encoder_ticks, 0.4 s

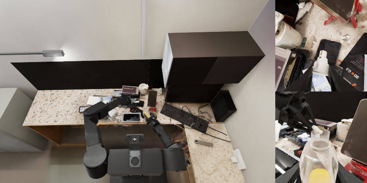R joints -7 18 28 -84 -18 6 -8, 468 -91 82, 86 51 0, 51 -86 1, 42. L joints 68 -20 -96 59 40 -22 -11, 584 12 95, 40 -61 -69, -91 -16 -39, 28. Camera -135 -27 1310, 57 1 -82, -1 -100 -2
1973,2255,2368,1088,1842,2116,1956,42,2820,1823,961,2719,2504,1799,1922,28

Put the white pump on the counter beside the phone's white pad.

1934,2228,2375,1135,1847,2117,1961,30,2713,1646,1054,2961,2595,1982,1810,14
